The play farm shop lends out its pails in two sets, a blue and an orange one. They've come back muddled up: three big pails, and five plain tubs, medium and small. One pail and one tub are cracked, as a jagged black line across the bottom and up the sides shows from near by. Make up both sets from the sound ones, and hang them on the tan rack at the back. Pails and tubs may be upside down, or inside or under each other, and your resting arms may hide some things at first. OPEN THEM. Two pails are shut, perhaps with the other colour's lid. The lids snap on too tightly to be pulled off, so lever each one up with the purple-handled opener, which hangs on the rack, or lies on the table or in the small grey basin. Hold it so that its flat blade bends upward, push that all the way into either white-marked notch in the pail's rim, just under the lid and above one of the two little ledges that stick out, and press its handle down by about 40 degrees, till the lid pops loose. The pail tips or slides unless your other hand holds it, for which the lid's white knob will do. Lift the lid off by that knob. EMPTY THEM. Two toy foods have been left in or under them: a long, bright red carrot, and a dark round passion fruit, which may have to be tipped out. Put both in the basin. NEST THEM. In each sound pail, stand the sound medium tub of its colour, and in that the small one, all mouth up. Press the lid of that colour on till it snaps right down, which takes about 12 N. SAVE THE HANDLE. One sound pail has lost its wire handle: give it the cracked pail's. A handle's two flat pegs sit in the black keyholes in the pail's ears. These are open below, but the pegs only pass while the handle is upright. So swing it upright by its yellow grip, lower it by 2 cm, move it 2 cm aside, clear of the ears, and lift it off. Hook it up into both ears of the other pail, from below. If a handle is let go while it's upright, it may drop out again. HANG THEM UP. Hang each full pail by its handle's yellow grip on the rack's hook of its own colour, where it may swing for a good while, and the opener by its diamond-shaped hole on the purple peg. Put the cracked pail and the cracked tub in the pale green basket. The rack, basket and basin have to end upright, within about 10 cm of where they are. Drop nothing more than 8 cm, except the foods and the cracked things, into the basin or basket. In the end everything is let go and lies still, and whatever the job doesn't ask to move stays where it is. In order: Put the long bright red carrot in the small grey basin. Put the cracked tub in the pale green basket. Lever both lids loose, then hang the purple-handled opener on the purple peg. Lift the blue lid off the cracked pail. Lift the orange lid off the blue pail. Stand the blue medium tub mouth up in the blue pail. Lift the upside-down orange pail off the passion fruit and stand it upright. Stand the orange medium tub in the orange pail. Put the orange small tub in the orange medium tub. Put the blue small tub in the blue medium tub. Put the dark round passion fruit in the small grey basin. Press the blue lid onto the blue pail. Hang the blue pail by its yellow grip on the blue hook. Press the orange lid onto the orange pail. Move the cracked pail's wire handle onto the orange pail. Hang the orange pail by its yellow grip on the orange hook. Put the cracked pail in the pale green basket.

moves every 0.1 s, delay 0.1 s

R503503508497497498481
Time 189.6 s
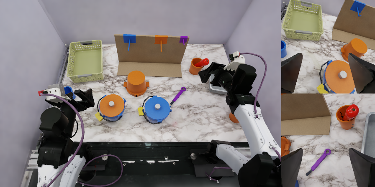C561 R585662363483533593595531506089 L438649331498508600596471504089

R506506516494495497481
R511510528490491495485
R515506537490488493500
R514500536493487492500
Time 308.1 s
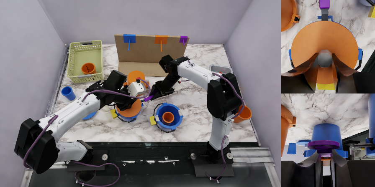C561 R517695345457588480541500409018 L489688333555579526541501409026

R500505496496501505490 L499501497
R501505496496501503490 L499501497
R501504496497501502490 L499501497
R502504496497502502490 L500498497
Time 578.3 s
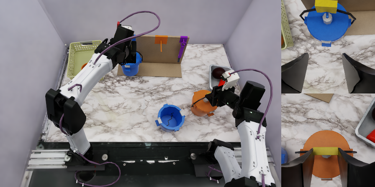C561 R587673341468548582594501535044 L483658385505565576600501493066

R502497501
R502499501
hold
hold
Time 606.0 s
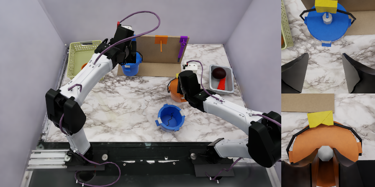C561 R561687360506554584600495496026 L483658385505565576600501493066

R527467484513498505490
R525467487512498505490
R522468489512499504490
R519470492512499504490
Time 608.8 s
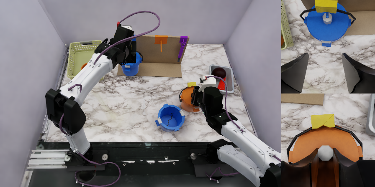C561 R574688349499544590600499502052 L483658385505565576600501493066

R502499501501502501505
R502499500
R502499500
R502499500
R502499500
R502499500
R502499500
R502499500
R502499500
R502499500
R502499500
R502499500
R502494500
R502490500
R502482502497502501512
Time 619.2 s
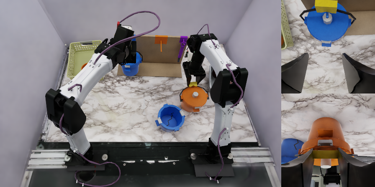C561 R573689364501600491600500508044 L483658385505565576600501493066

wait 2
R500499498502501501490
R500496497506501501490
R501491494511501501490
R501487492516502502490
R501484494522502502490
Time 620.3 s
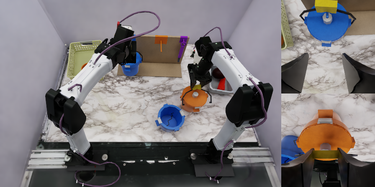C561 R574680354496598518600503509044 L483658385505565576600501493066

R498495504531502502490
R499496504531503502490
R499495505532503502490
R500495506532504502490
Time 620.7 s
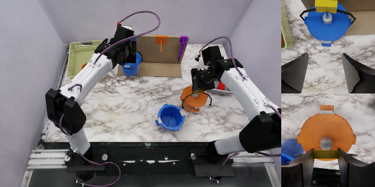C561 R574678348493590543599503510044 L483658385505565576600501493066

R500495506532504503490
R500495508531504503490
R500495509529504503490
R499495511527504503490
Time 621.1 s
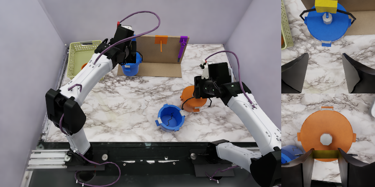C561 R574678343491576565599502511044 L483658385505565576600501493066

R499495512524504502490
R500496513520504502490
R500495513518504502490
R500496512517504502490
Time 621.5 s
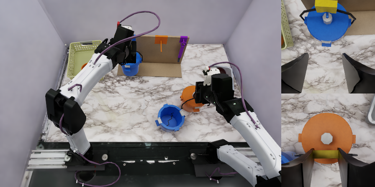C561 R574677342490563577599501511044 L483658385505565576600501493066

R500497510516504502490
R500497508516503502490
R501496510515504502490
R501496511513504502490
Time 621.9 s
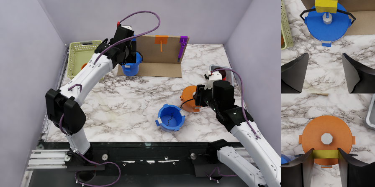C561 R574677340490554584599501511044 L483658385505565576600501493066

R500496512510503502490
R500497513507503502490
R500498512505503501490
R500500511504503501490
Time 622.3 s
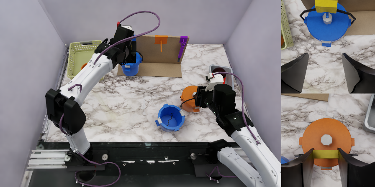C561 R574676341490550586599501511044 L483658385505565576600501493066

R500500511504503501490
R500500510504502501490
R499498508504502501490
R498495506504501502490
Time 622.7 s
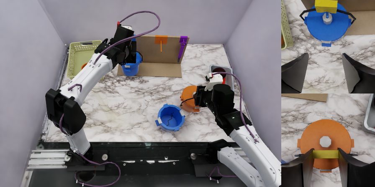C561 R575678342492549587600500509044 L483658385505565576600501493066

R499494505503501502490
R499496503
hold
hold
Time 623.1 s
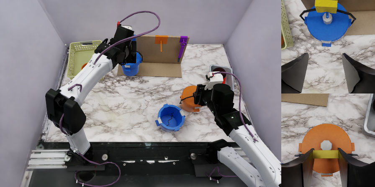C561 R574677344491546588600502509044 L483658385505565576600501493066

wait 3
R500500501500500499490
R500499502500500498490
R499499504
R500498506500500498490
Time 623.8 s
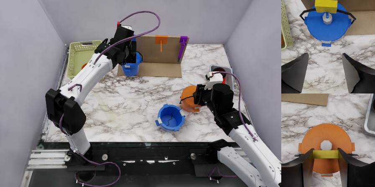C561 R574678344492547588600501508044 L483658385505565576600501493066

R499495508
R499492509
R499489511503499499490
R498487512504499499490
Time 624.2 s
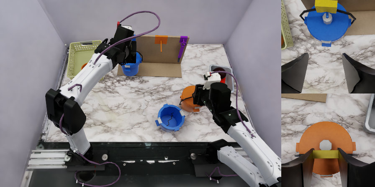C561 R574680345493551586600501508044 L483658385505565576600501493066

R497485513505499499490
R498485512505499499490
R499486511505499500490
R499486509505499500490
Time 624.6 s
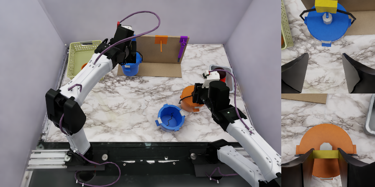C561 R574680347493550586600500508044 L483658385505565576600501493066

R499486508504499500490
R499486508504499500490
R499486507504499500490
R499486507505499500490
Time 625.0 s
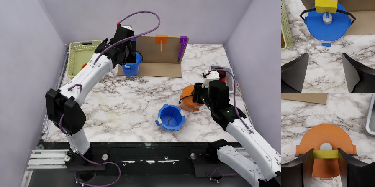C561 R574680347493550586600500508044 L483658385505565576600501493066

R499487506505499500490
R499488506504499500490
R499489505504499500490
R499492504503499500490
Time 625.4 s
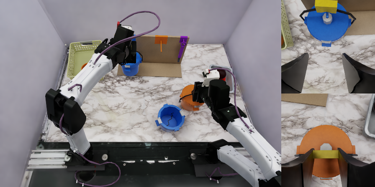C561 R574678348493548587600499509044 L483658385505565576600501493066

hold
R501504497
R501504498
R501504498
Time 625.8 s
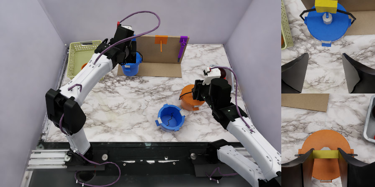C561 R573675349492546588600500509044 L483658385505565576600501493066

R501504498
R501504498
R501504498
R500504498
R501504498
R501504498
R501504498
R500504498
R500504498
R500503498
R500503498
R500503498
R500502499
R500502499
R500502500
R500502501500501501490
R501503503
R501503505500502501490
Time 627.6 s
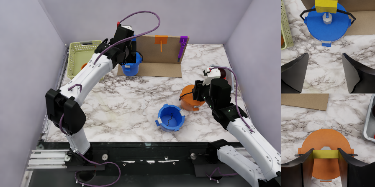C561 R574676349492547588600499509044 L483658385505565576600501493066

R500501506
R500501506
R500500505
R500499504
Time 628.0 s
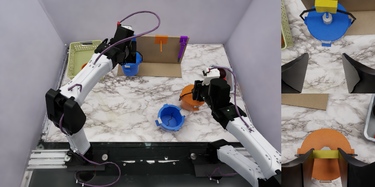C561 R574677349492547588600499509044 L483658385505565576600501493066

R500499504
R500499504
R500499503
R500498502
